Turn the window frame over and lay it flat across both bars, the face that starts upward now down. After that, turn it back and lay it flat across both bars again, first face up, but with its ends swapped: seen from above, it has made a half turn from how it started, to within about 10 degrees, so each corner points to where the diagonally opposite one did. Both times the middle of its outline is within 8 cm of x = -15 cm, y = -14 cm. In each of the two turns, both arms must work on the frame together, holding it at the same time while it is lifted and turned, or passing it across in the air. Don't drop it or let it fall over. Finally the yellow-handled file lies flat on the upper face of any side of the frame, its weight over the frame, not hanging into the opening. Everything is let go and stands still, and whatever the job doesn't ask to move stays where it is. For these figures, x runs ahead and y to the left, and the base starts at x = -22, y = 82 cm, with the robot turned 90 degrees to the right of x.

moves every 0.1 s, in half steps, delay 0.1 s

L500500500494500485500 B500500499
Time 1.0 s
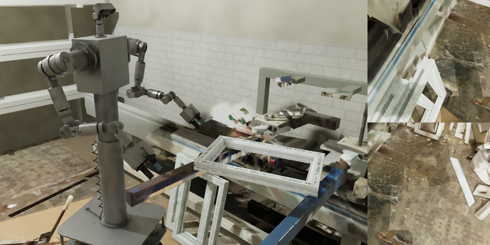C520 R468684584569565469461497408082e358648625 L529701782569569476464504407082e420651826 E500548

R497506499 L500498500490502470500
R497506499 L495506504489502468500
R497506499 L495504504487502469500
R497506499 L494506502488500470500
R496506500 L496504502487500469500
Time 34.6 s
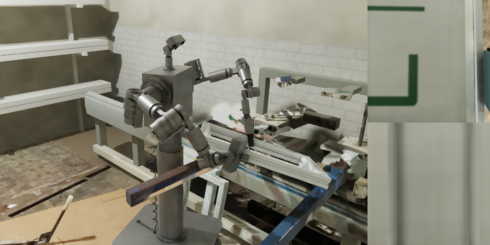C520 R569668607548530582469594484052e493599542 L594693684515596477489479403063e587591755 E500548

R501478482493496503490 L484498481494496507490
R500480485494496502490 L484498483495496504490
R500480485493496503490 L482498483495496504490
R502478484493494505490 L481498480494496507490
R502476484493494505490 L481500480492496507490
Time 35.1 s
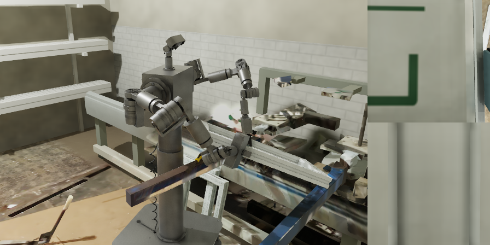C520 R569663602543537582465591478052e492592544 L589692679511596473494474404063e586592754 E500548

R502478484491496504490 L481500480492496507490
R500478485493496503490 L481500480494496507490
R501478487493496503490 L484498481493496505490
R502480488491496504490 L484500481493498505490
R502478488491496504490 L483502479492498507490
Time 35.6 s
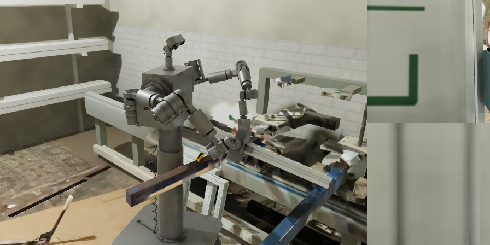C520 R569657599538544581460587471052e493585547 L584692674506594467499467406063e587594753 E500548

R502478488491496506490 L481502480492496507490
R500478489491494504490 L479502480491496506490
R500478489491494504490 L481500480491496506490
R500480489493496503490 L484500481493498505490
R501480491493496503490 L484502481491498506490
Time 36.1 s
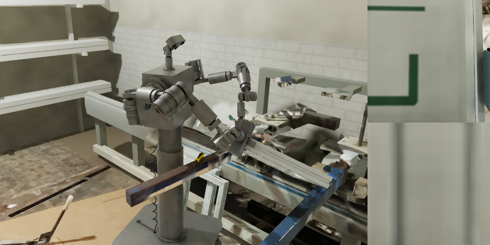C520 R569651596532552579456582463052e494579550 L579693668502592461505461408063e587597752 E500548

R501478493491496504490 L481504480491498506490
R500480494489496505490 L481502480491498506490
R500478494489496505490 L482502477490498506490
R501478493491496504490 L483504479491498506490
R500480494491496504490 L484502481491498506490
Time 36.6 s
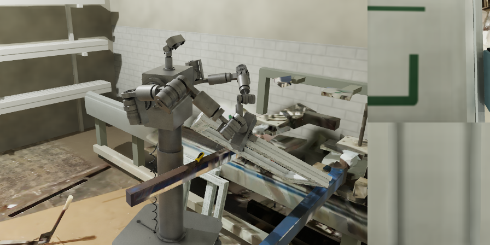C520 R569645593526561575453576455052e495574555 L574694663498588453510453412063e587600752 E500548

R498482496490498502490 L484502481491498506490
R499480498490498502490 L481504480491498506490
R499480498489496505490 L480504478490498506490
R499480498489496505490 L481504480490498506490
R499480498488496503490 L483504479489498505490
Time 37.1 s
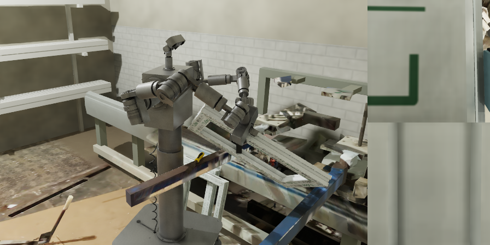C520 R568640593521568570450569448052e495570559 L570695657494583445514446417063e587604751 E500548

R499482498490496502490 L484504481491498504490
R498482501491496504490 L484506481491498506490
R499482503488498503490 L483504479489498505490
R499482503486498503490 L483504479489498505490
R497482503489496505490 L483504479489500505490
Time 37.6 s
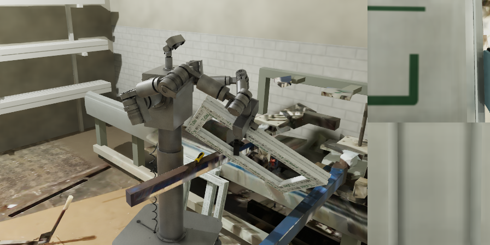C520 R568635593517576563448561440052e496565564 L565696651492577437518439423063e587608749 E500548

R500482504488498503490 L483506479487500505490
R499486503490498502490 L484504483489500505490
R498486505490496502490 L486504482491498504490
R497486508486496503490 L485504478489498505490
R497484508486498503490 L484504476489500505490
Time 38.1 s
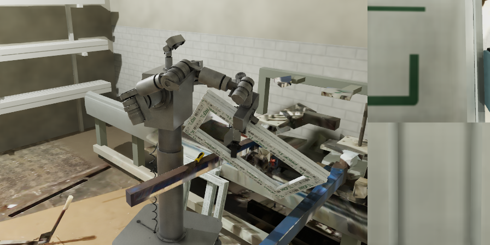C520 R567631594512583555447552433052e497562570 L561697646490570429522432430063e586612748 E500548

R499484507488498503490 L482504477489500505490
R496484506488496503490 L483504479487498505490
R496488506490496502490 L488504486491500504490
R499488507489498500490 L489504483490500502490
R497488510487498501490 L486504477486498503490e491514484
